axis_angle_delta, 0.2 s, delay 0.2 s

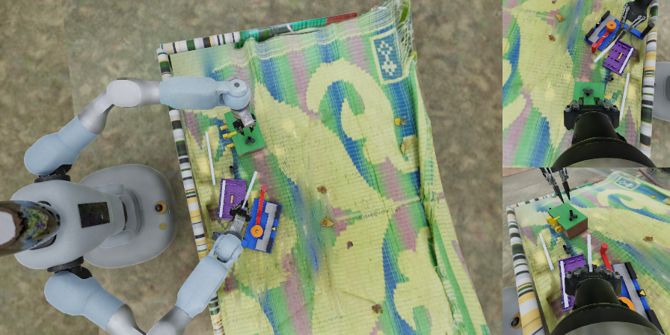R 603 -73 96, 31 50 -81, 82 -57 -4, 10. L 677 207 164, 6 -26 -96, -98 -20 0, 32. Camera 634 -57 1429, 2 9 -100, 97 -22 0

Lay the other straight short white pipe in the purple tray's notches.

right position: -3.7 -3.9 -4.3; rotation: 0.09 -0.19 0.98 16.6; gripper: 0.0
left position: 0.0 0.0 0.0; rotation: 0.91 -0.39 -0.14 0.1; gripper: 3.3
